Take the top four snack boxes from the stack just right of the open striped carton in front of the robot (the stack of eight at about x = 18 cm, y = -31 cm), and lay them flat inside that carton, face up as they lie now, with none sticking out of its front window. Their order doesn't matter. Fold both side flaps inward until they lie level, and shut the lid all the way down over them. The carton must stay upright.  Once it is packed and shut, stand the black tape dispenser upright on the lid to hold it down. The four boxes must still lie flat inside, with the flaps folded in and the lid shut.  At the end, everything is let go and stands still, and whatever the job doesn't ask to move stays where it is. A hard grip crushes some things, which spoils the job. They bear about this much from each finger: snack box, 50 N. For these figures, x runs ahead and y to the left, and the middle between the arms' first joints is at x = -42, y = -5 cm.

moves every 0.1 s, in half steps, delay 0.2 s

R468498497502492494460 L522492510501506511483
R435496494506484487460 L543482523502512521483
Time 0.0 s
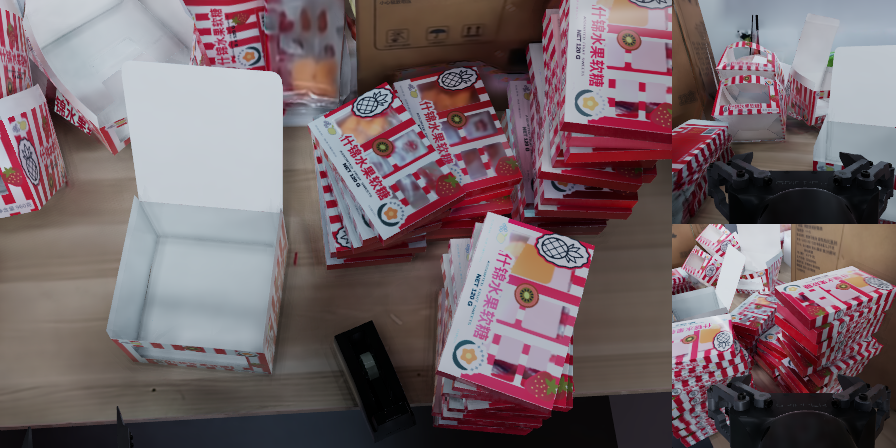C567 R614707348433557547557500582102e649679226 L424743297477525594597502523102e458719136

R398492492508476479460 L569472536503520532488
R378490490509472476460e514456525 L584464543504524538500
R367490493510468474460e517448542 L591466545506524539500
R367496491508466473460 L591470545505524541500
R371500507510466474468 L589482544503526540500
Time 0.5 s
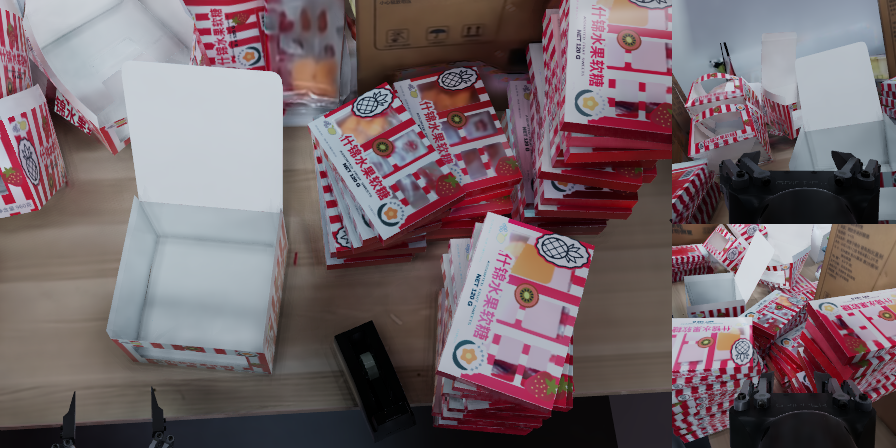C567 R590705347435566538539485591032e650674233 L441736305487517598595532507086e450722140

R372502520512464472482 L587488544503524540500
R378510534510464472500 L589498544503524540500
R381514545508466471500 L591502545502526538500
R387518555508466471500 L587508544501526540500
R390518558510466472500 L587508544503524542500
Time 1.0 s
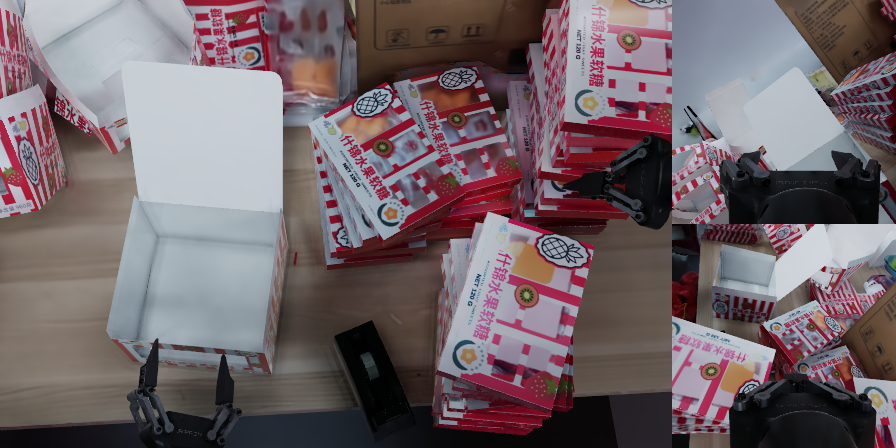C567 R559706354444578526504471596000e649663260 L464733316504513599575565489086e439728153

R393520563510466474500 L587512544503524542500
R395522564510468474500 L587512544503524540500
R401530572510470474500 L587512544503524540500
R406536575507470475500 L589512544503524540500
R420548585507476477500 L587510544503524540500
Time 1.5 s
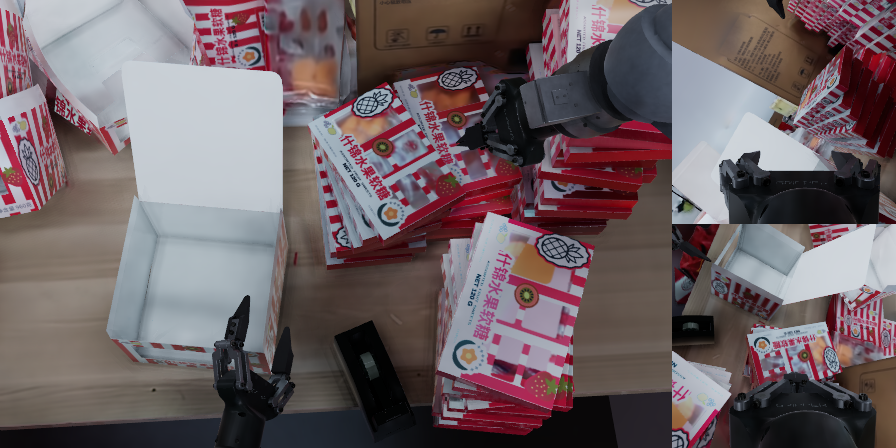C567 R531710370457588520468465588000e631651296 L487736327520515597541589478086e431733173

R428554592508478479500 L587510544503524540500
R436560594505480481500 L584510543504524538500
R437560596505482483500 L582510542502524538500
R442558594505484483500 L562508532502516530500
R447558591505484483500 L545502523502512521500e512502551
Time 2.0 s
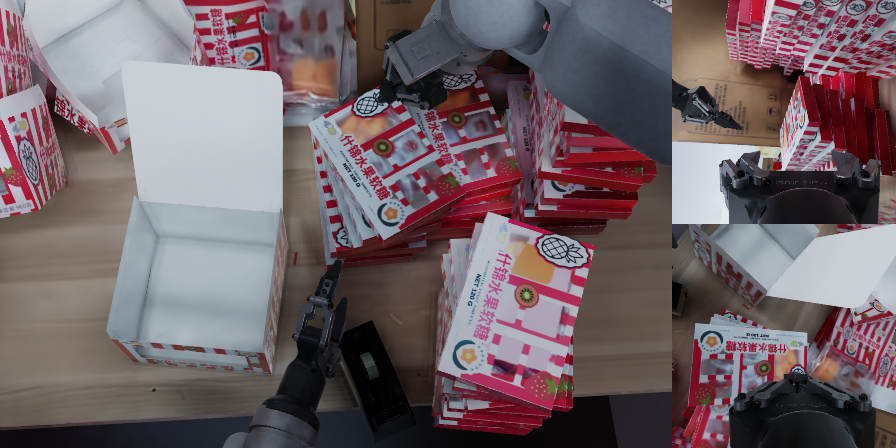C567 R511723393469594518444467576000e603646318 L508739338534522591501597476086e429736195

R461546572504488487500 L524508511499508510500
R474534553503494490500 L507500506
R491518531
R499508510
R504504501
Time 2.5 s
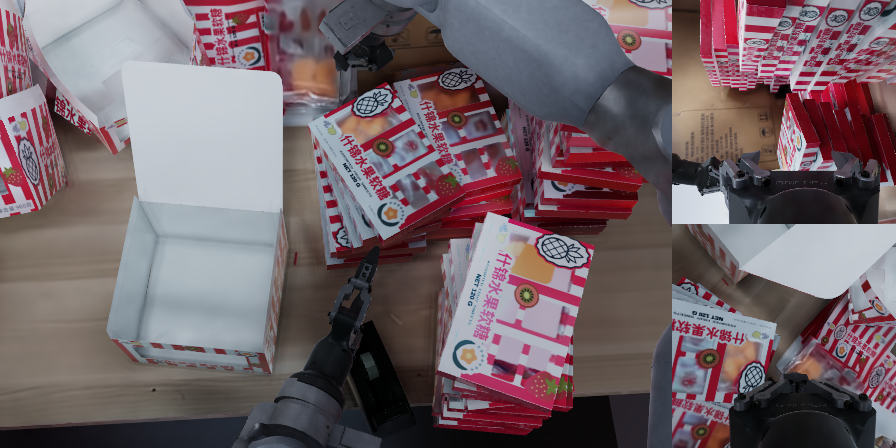C567 R501732408477596518433471568000e579649326 L514739341537525590491597477086e430737204

R504504501
R504504501
R504504499
hold
hold
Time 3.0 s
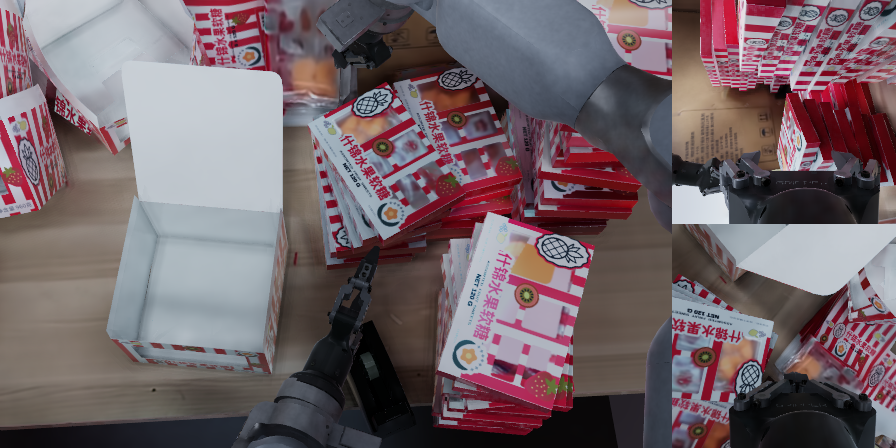C567 R502732408477596518433471569000e578649327 L514739341537525590491597477086e430737204

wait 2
R485518496
R468536489
R454560481
R450574478
R469574483
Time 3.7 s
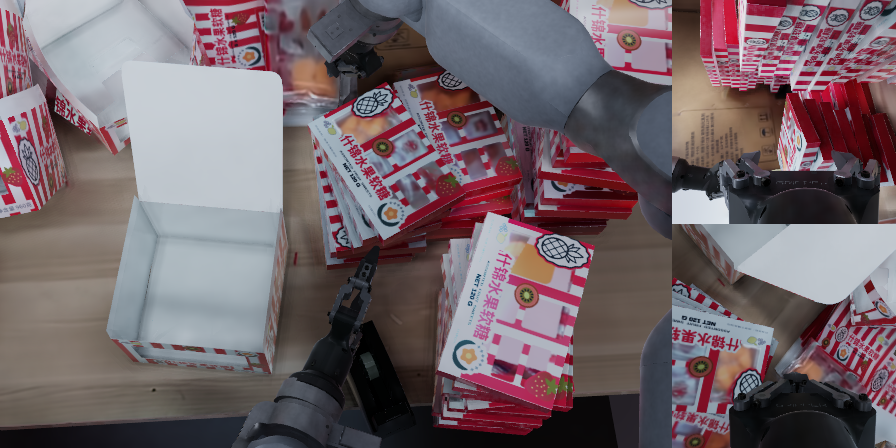C567 R497738407477596519434471569000e576652327 L514739341537525590491597477086e430737204

R491566489
R508536479
R513512460e537480496
R511498453e541468495
R511494453
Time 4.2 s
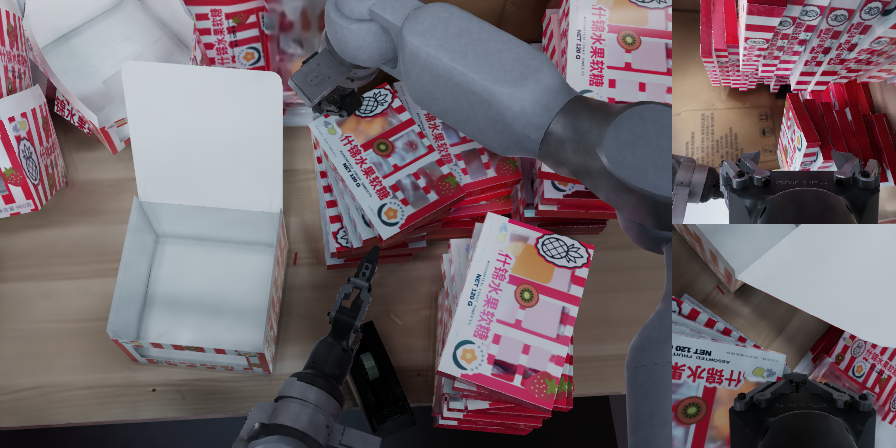C567 R494752401477596518434471569000e575657327 L514739341537525590491597477086e430737204

R527498499502500499500
R546498551
R578496583505506497500
R601498585506512493500
R594500571504512493500
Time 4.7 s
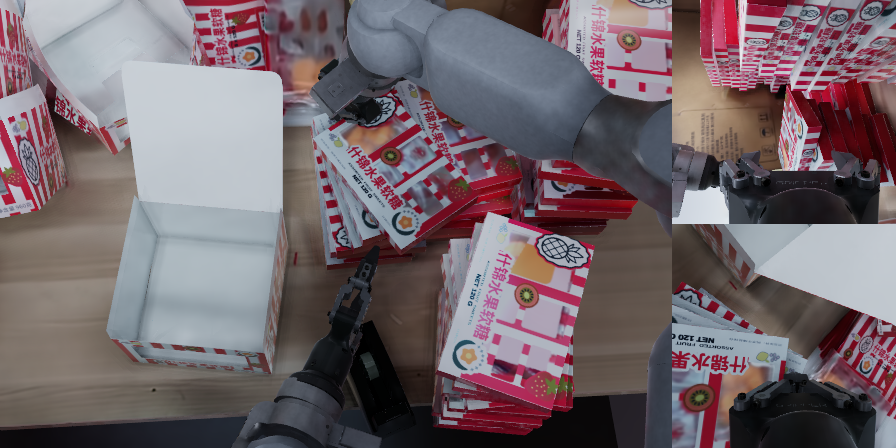C567 R504751404479596520434471569000e581654327 L514739341537525590491597477086e430737204

R577500557504508495500
R552500513
R538500476e547474488
R525496457e550470485
R522494458
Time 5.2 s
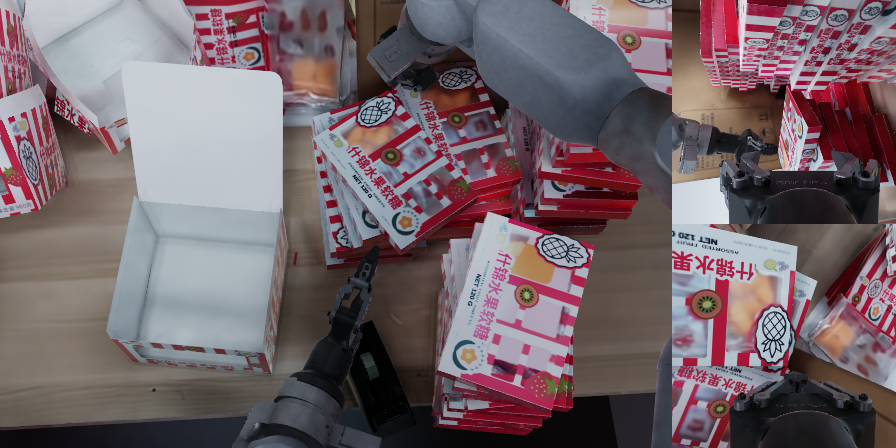C567 R522752412484596524437472572000e585653326 L514739341537525590491597477086e430737204

R487496465
R454496472
R432494475
R432494476
R435494473
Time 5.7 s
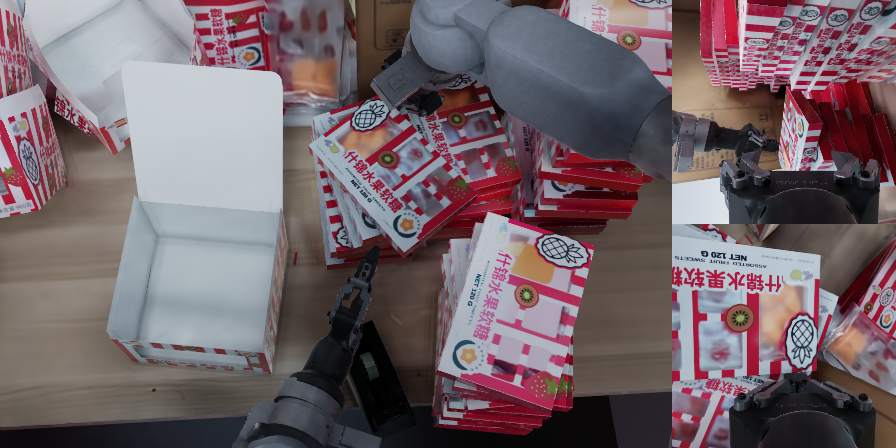C567 R519752404485596524437472572000e590650324 L514739341537525590491597477086e430737204

R437496467
R440496464
R441496465
R484466499
R526436532
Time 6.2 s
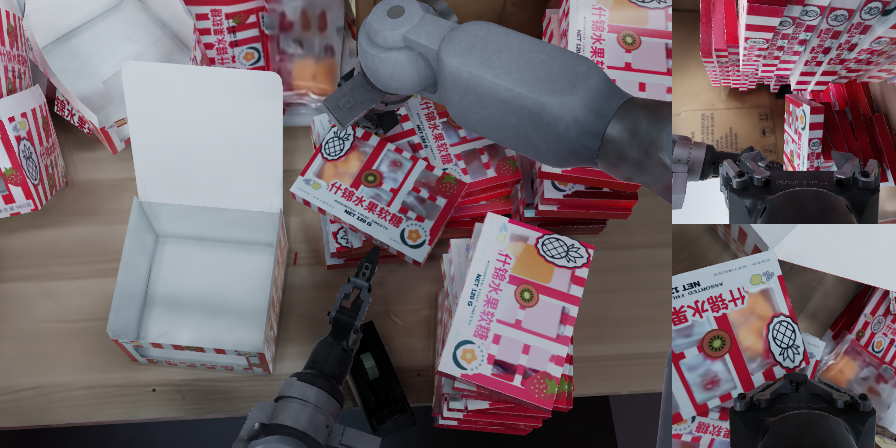C567 R505752397484596524437472572000e585649325 L514739341537525590491597477086e430737204

R559412565
R567408571
R554424559
R541442545
R517470521
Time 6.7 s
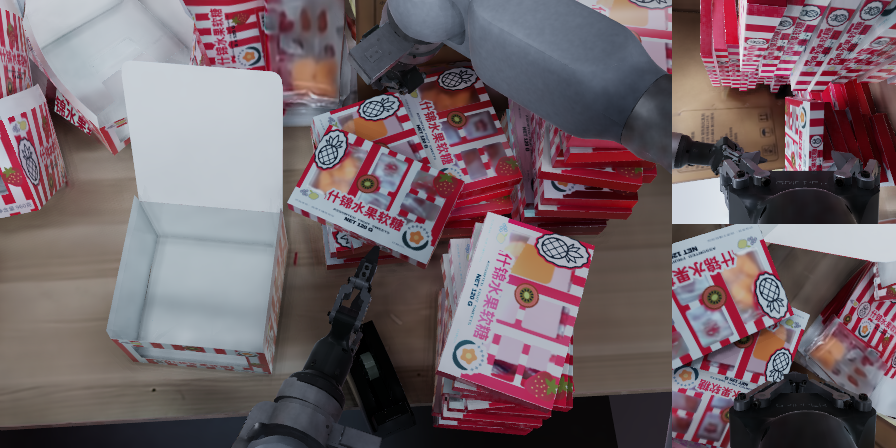C567 R517735408484596523436472572000e587644324 L514739341537525590491597477086e430737204

R503484511
R496494501
R494494500
R494494500
R494494500
R496494501
R498496501
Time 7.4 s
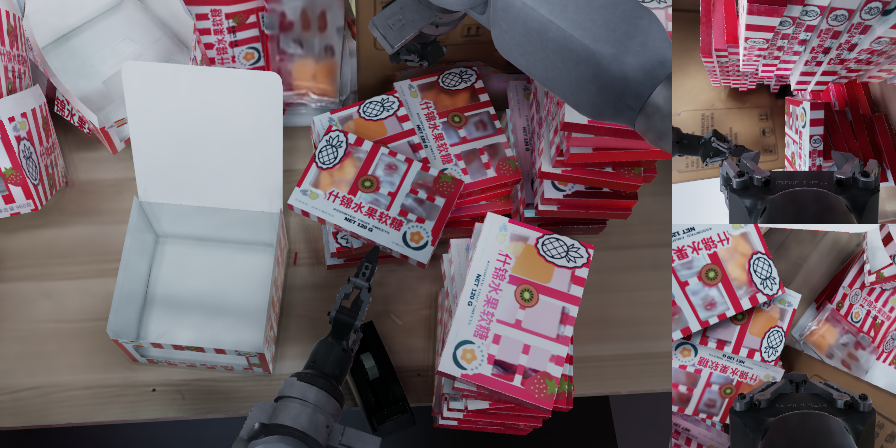C567 R520731410484596524437472572000e588643324 L514739341537525590491597477086e430737204

R498498499
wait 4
L512510518
L521522537
L527530545
L525534544
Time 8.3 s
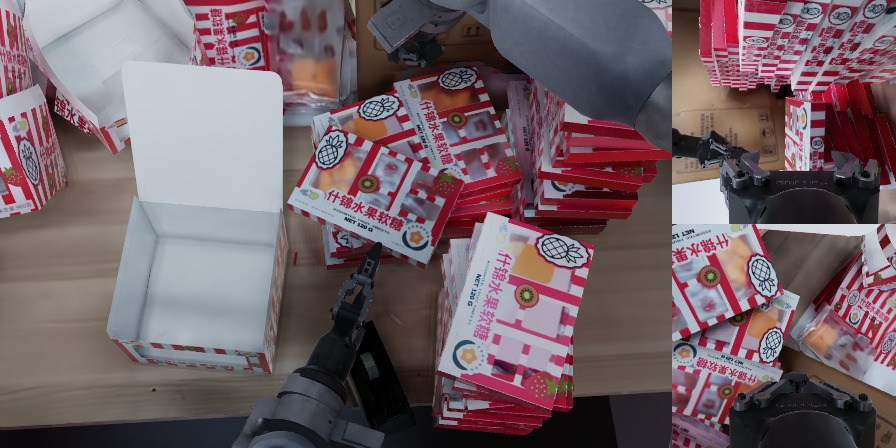C567 R519731410484596524436471572000e588642324 L516740345537524590491597478086e432737207

L521528543
L517522544e507492548
L514516539e501490548
L512514537
L509512519
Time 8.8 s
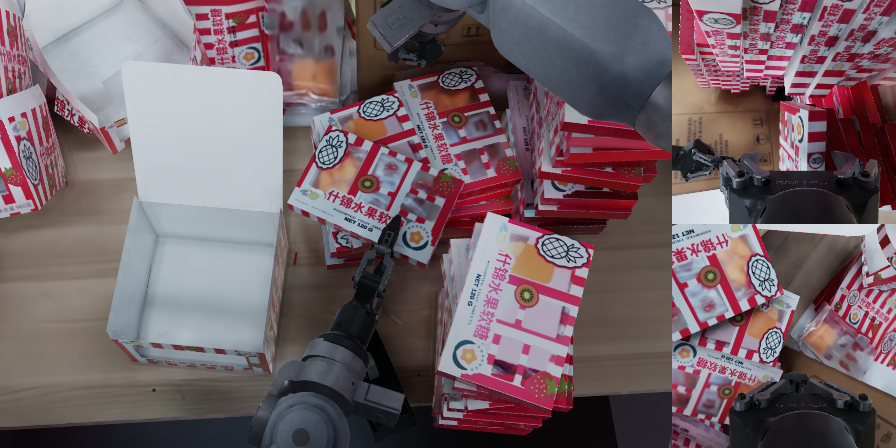C567 R519731410484596524436471572000e588642324 L522745356537524590491597477086e437737216

L503508505
hold
hold
hold
hold
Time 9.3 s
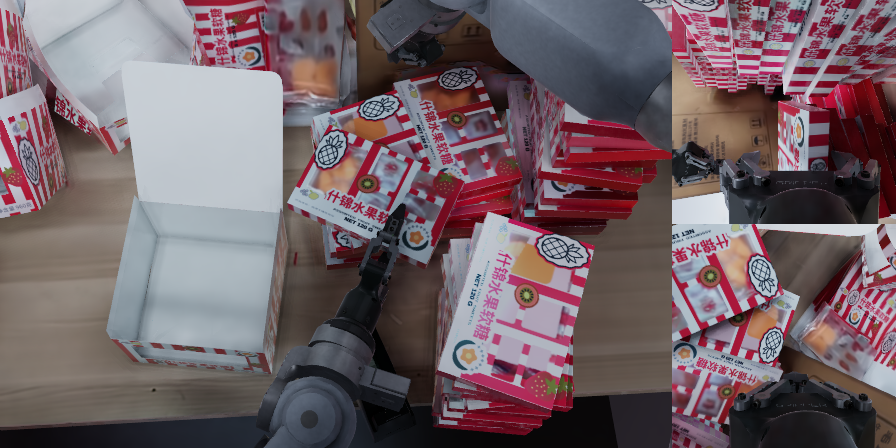C567 R519731410484596524436471572000e588642324 L523746358537525590491597477086e438737220

L499496498499502502460
L497492497499502502460
L497484497502500501460
L497482495502500501460
L495484495501500502465e476488512
L495486495501500502478e473486515
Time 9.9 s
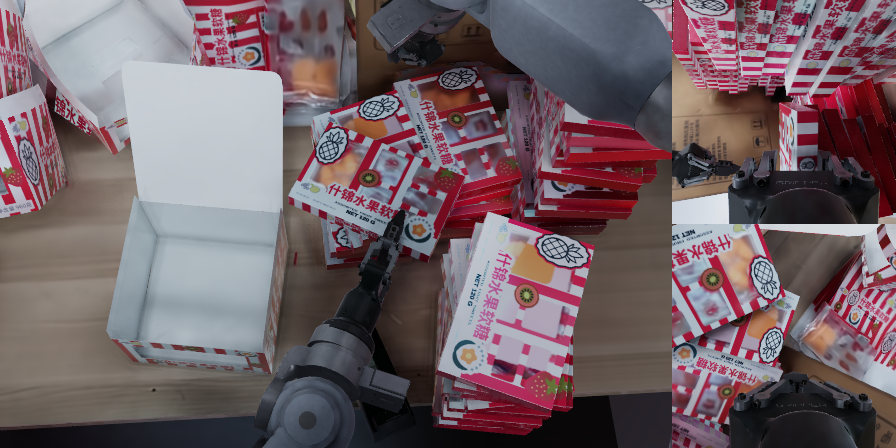C567 R519731410484596524436471572000e588642324 L523745357538525589490597477032e436736220

L485470481499496502486
L475452464496494501487
L472414446498492501487
L469392433497488503490
L441416435495484503490
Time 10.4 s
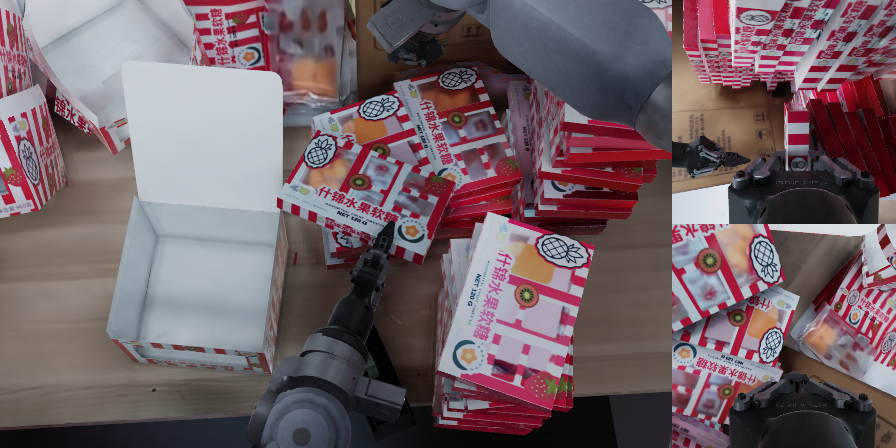C567 R519731410484596524436471572000e588642324 L517737351532530590488596473024e431734219

L411450446491482502490e494510448
L380490474487480502490e503516438
L377500494486480498490
L367486508489480501490
L371468509491482504490e490496491
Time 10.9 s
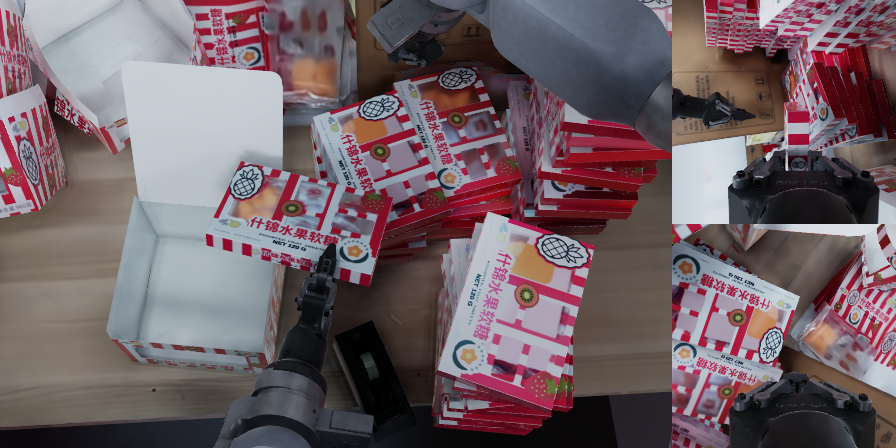C567 R519731410484596524436471572000e587643324 L494729341517540590492592461024e427734211

R469518508497496503500 L387494511493484504490e507506481
R438536514494492507500 L405540506489484501490
R432544514494490507500 L435568500487490501490
R442540515495492505500 L458558503491494502490
R470522510 L483534501e519512485
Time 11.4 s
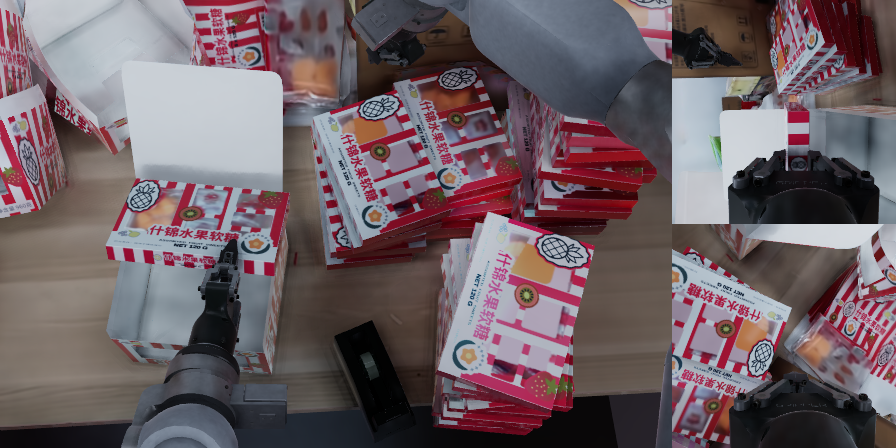C567 R510736412479596520434471569000e581646326 L468733342504549587495587451024e425734207

R491510504 L492510500e519510491
R503502503
hold
R499504498
R499504498
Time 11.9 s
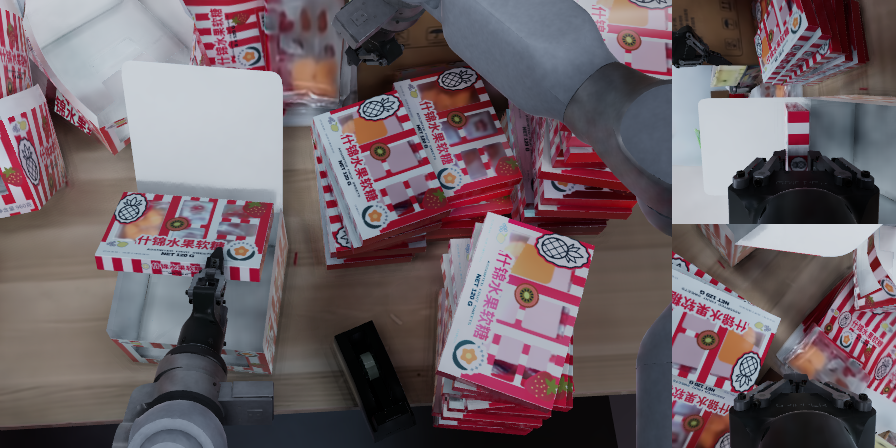C567 R506738414478596518433471569000e574649327 L466737343503551586495586449024e426735204

R499504498
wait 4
R493538502 L502508501500500494490
R485574502 L502516501499502487490
R493598496 L498526501499502487490
R502596494 L491530504498500491490
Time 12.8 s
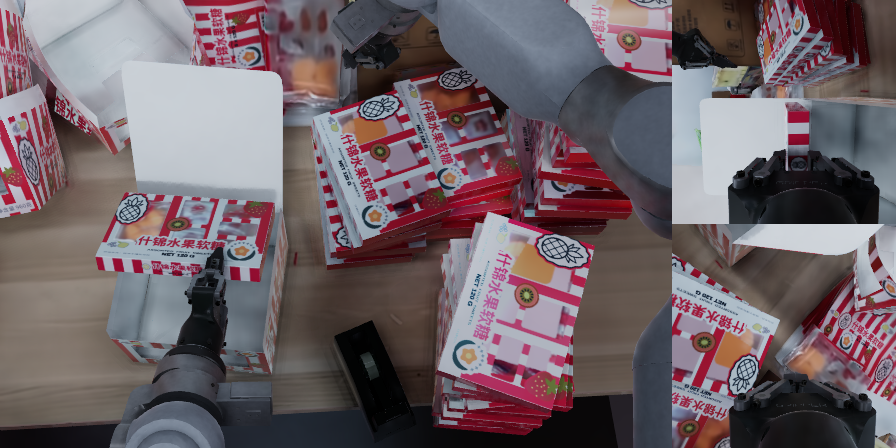C567 R504745414477596518433471569000e574652327 L467738342506550586499586449024e427735203

R512558479 L489534503496498499490
R518520459 L491532504496498505490e510504493
R519498454 L501542502497500510490e512506495
R518496451e552464492 L510554501496500513490
R514500452e542466491 L510578509482502512490
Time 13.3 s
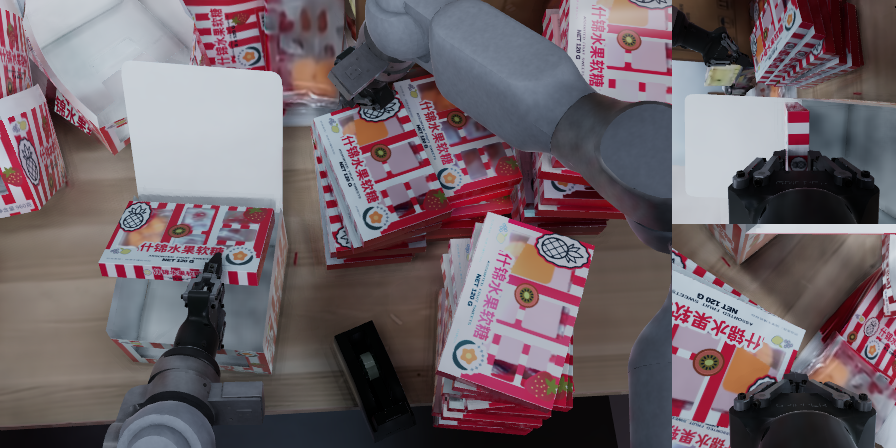C567 R506757407477596518434471569000e576656327 L465746343506552585499586448024e429736202

R516500457 L508592517467502505490
R510500474 L497588524466500503490
R507500491 L499586525468498503490
R504500501 L498580520470498504490
R506500502 L499566518476500504490
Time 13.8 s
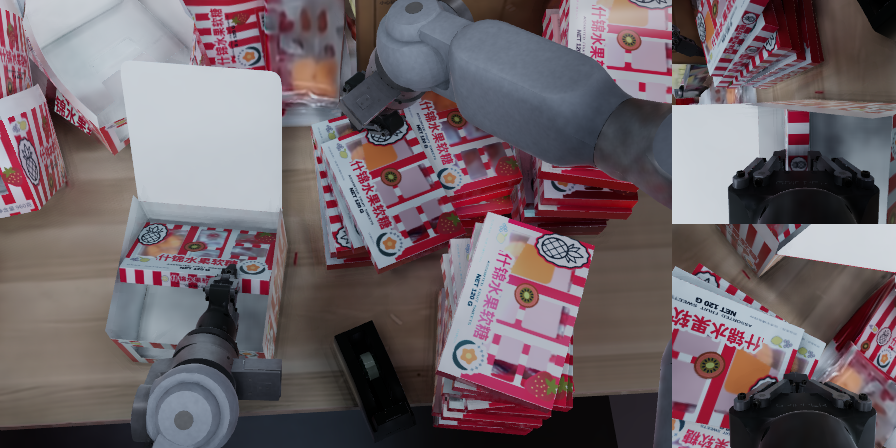C567 R507757399477596518433471569000e584652326 L467767346503571570494570429024e431736212

R506500502 L495538511487500502490e488486534
R506500502 L497516503e484490514
R505500504 L493502502
L496500501
L496500501
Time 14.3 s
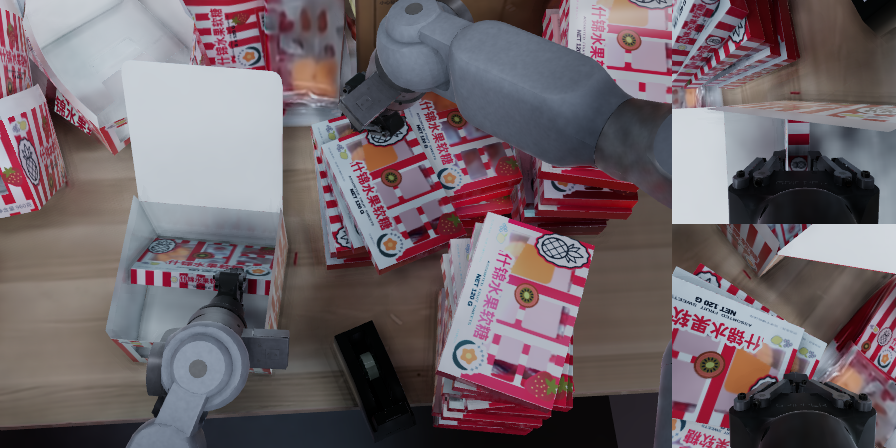C567 R508757399477596518433471569000e584652326 L467775349502578562493562422024e432734221

L496500501
hold
hold
hold
hold
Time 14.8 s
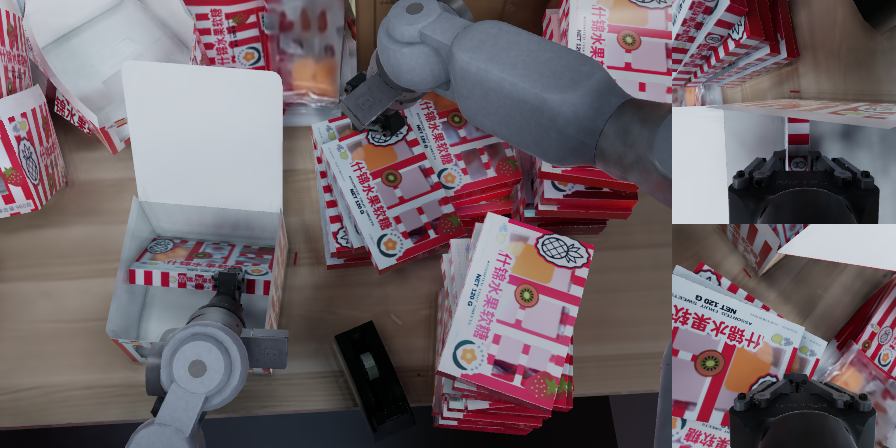C567 R508758399478596518433471569000e584652326 L467775349501578562493562422024e432734221

R513500520 L501516498491502495540
R528500539 L499532496483506493540
R562502547505506497500 L496546491473502499540
R585504543506510493500 L498552485468500501534e489474555
R583504536506510493500 L504556485468500501522e484466562
R564498531505508495500 L490564483467500505511
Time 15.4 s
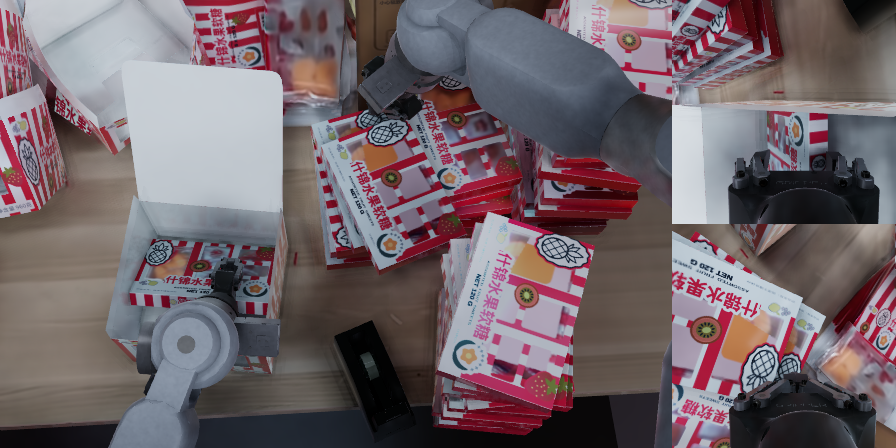C567 R519758407480596521435471570000e586652325 L468783347505587548493549413073e431732227

R539498494 L494508484482500503500
R525500463 L500446485
R513502448 L501410496525500499500e440484468
R511502447 L503400505547500497500e435498429
R483500466 L507410491549504495500
